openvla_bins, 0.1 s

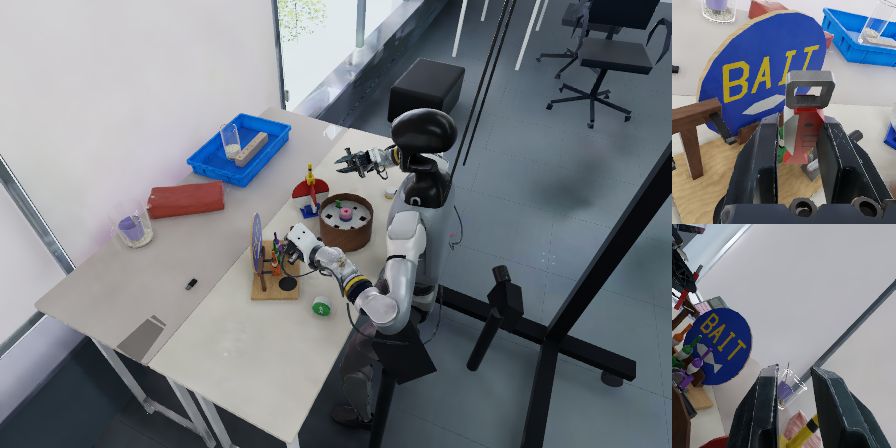R 8 -171 1265, -72 23 -65, -29 -96 -1, 17. L -129 46 1099, -74 -24 63, 57 -72 40, 18. Camera 966, 1 -71 -70

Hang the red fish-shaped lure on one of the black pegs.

128 128 128 127 128 128 55 128 136 129 122 120 118 0
